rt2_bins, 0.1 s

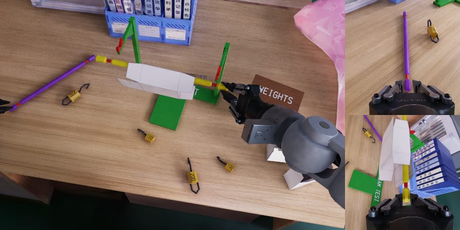R 525 -35 339, 60 56 -58, 71 -2 71, 15. L 475 615 35, 53 -45 -72, -64 -76 0, 22. Camera 92 -6 1163, 38 8 -92, 21 -98 0

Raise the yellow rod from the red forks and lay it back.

0 133 127 128 128 128 125 255 128 128 128 128 128 128 200
